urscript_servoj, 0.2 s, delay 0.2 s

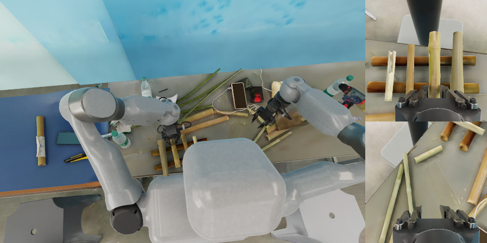R joints 88 22 -140 101 22 24 -70, 347 -370 157, -16 21 -96, 79 62 0, 39. L joints 114 78 -63 -114 -25 -18 39, 286 74 133, -26 -3 -97, -14 99 0, 24. Camera 26 40 1198, 34 -2 -94, -9 -100 -1
servoj([1.5345, 0.3911, -2.4473, 1.7589, 0.3848, 0.4223, -1.2267]) # right
rq_move(144) # right
servoj([1.9939, 1.3647, -1.1031, -1.9922, -0.4303, -0.3188, 0.6874]) # left
rq_move(188) # left

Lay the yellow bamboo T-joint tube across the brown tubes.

rq_move(143) # right
servoj([2.1138, 1.3590, -1.1097, -1.9579, -0.3533, -0.2587, 0.6759]) # left
rq_move(255) # left
